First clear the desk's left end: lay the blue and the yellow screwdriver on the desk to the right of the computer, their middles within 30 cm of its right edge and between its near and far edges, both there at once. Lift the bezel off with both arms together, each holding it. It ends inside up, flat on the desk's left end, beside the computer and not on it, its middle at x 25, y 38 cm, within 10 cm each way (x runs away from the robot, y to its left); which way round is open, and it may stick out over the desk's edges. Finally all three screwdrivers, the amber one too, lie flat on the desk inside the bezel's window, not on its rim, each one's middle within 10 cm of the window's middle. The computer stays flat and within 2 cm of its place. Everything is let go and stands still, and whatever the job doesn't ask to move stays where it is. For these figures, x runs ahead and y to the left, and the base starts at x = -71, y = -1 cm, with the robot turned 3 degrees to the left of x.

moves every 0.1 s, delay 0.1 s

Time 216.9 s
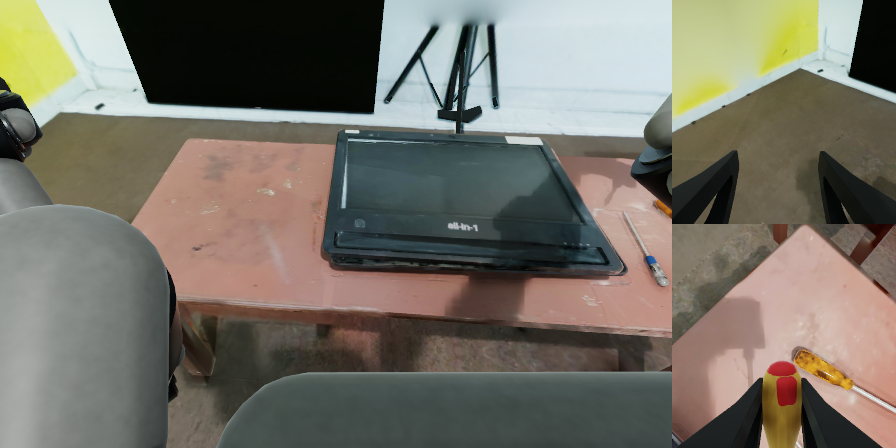C548 R666571372548579538564499423022e585544304 L368559361432522570573509568050e447593276

R543469483504499490490e536508480
R536470483503497490490e535507478
R528472486501495491490e533506476
R519477489499493491490e531503475
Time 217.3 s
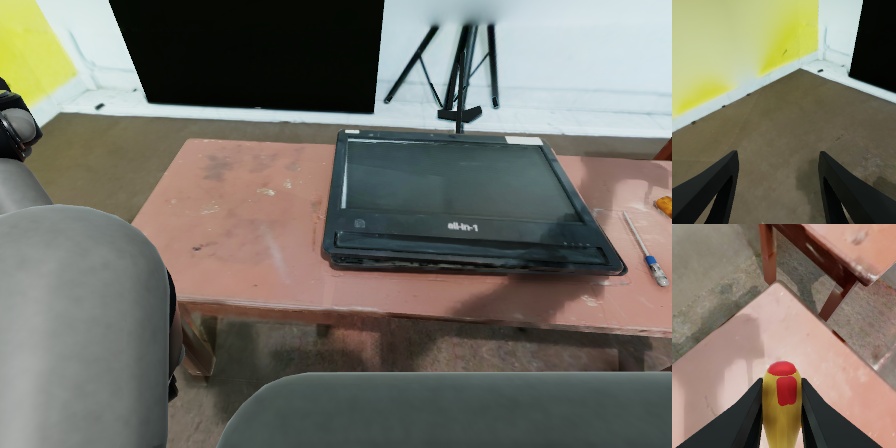C548 R679559369554571546568495427022e598547296 L368559361432522570573509568050e447593276

R512482491497491492490e529502475
R506489492495490493490e527500474
R499497494494489495490e525498474
R493503494492489496490e522497474
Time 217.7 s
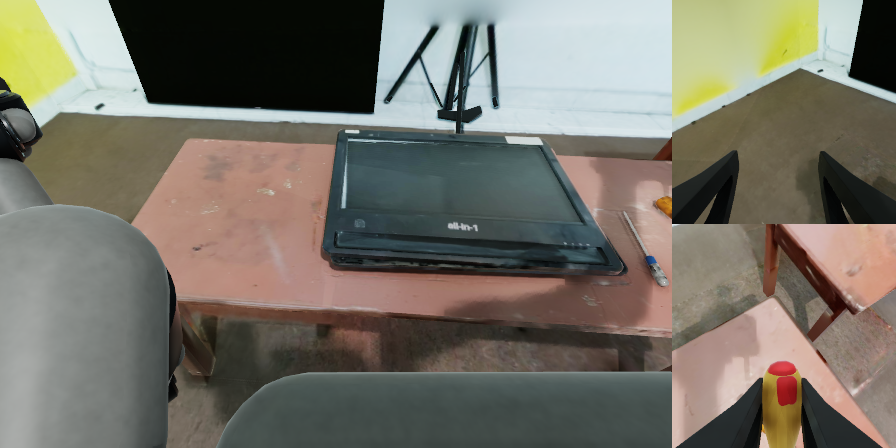C548 R679555368552568551578485439022e609547287 L368559361432522570573509568050e447593276

R490511491490489497490e520495475
R488516489489489498490e518493476
R487521487487490499490e516491477
R485525485486491500490e513489480
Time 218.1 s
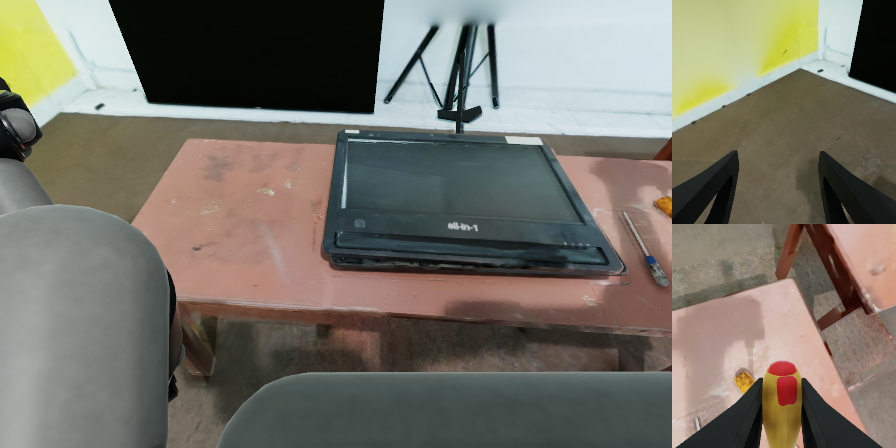C548 R673563365544576548587476457022e616545277 L368559361432522570573509568050e447593276

R484526482487492502490e511489481
R486526479487493503490e510489482
R487526477487494503490e508488484
R486525478488495504490e507489486
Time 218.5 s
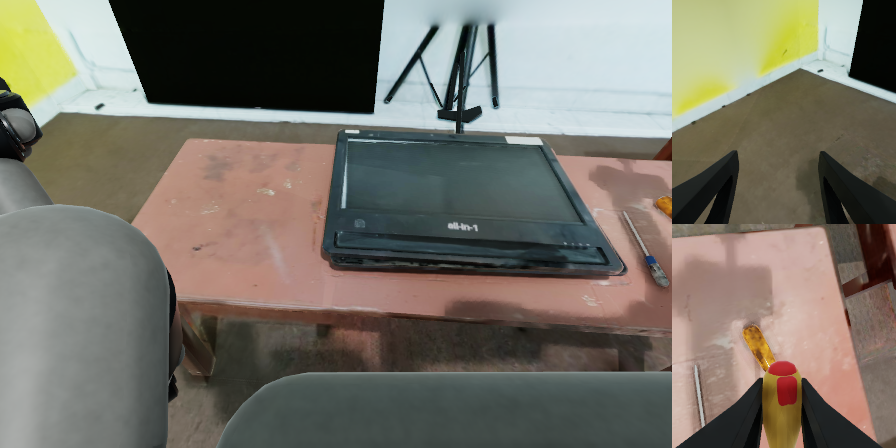C548 R665575358535586537592474472022e620541271 L368559361432522570573509568050e447593276

R487523478489496503490e505490488
R490520479490497503490e504491489
R491516481492497503490e503491491
R493512484493498503490e503492493
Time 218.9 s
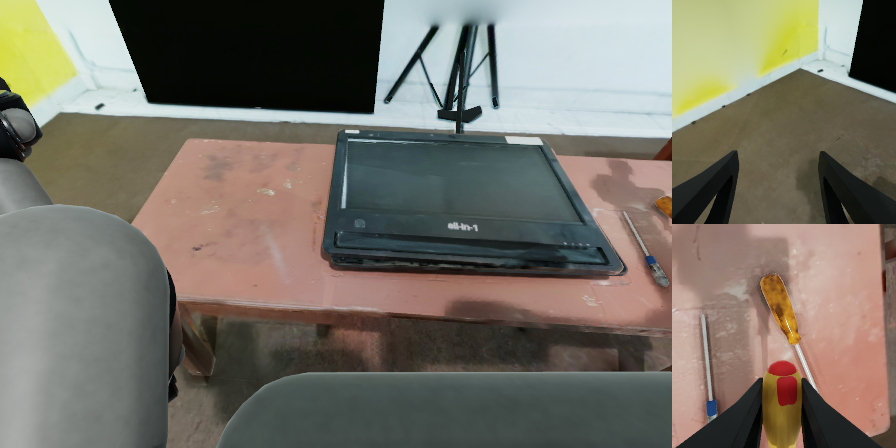C548 R660585350528592526595477480022e622538267 L368559361432522570573509568050e447593276

R495508489495499501490e501494496
R496504494e501496497
R500498498e501497498
R502497499
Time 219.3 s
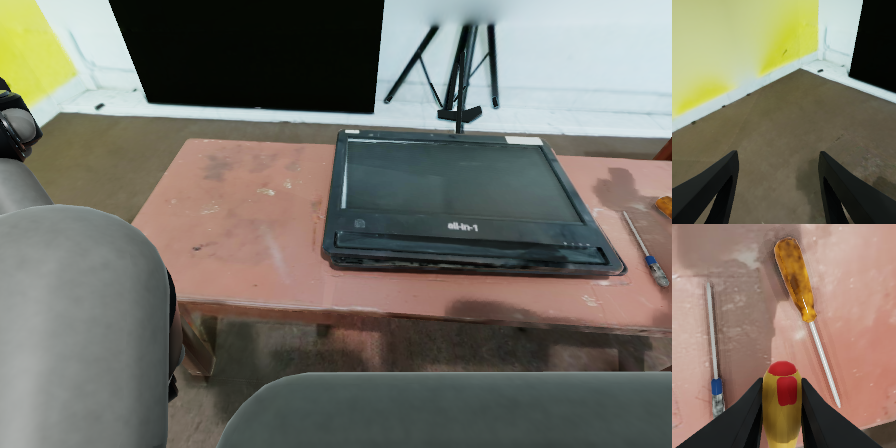C548 R658588347526594521596478482022e622537265 L368559361432522570573509568050e447593276

hold
R500497502
R500496502
R500496502
R500496502
R500496502
R500497502
R500496502
R500496502
R500496502
R500496502
R501496502
R501496502
R501496502
R501497501
R501497501
R501497502
R501496502
R501497501
R500497501
R501496502
R501496502
R500496502
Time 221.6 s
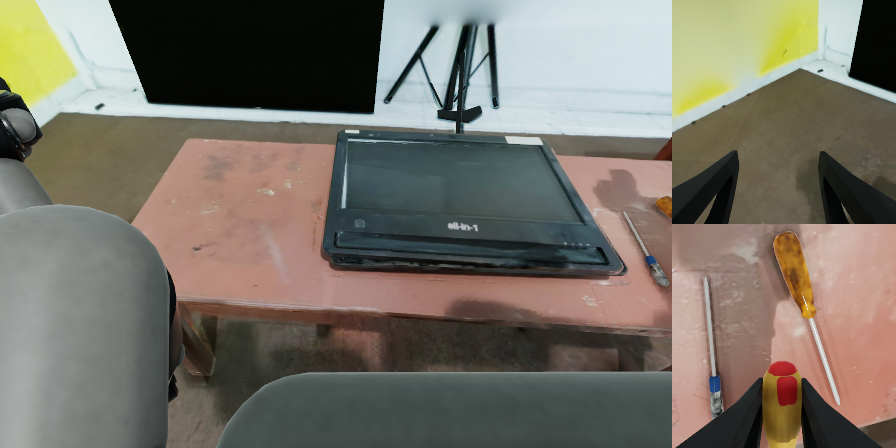C548 R658589346526594520596477482022e622538265 L368559361432522570573509568050e447593276

R501497502
R500509503
R499522504
R498533504
R495538505e498510503
R498527504e498503503
